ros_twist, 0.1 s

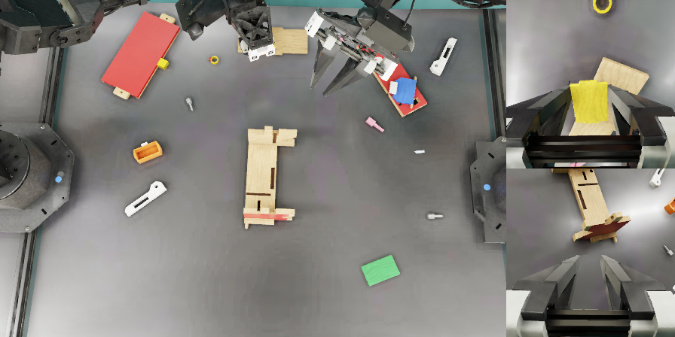R 147 -82 127, -64 48 -60, 33 88 35, 20. L 272 43 35, -10 -3 -99, 93 35 -11, 34. Camera -173 14 812, 25 2 -97, 3 -100 -1

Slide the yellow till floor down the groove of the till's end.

right_twist: {linear: {x: 0.126, y: 0.091, z: -0.005}, angular: {x: 0.24, y: -0.32, z: -0.46}}
right_gripper: {position: 0.019}
left_twist: {linear: {x: -0.184, y: -0.031, z: 0.097}, angular: {x: -0.78, y: 0.78, z: -0.69}}
left_gripper: {position: 0.000}
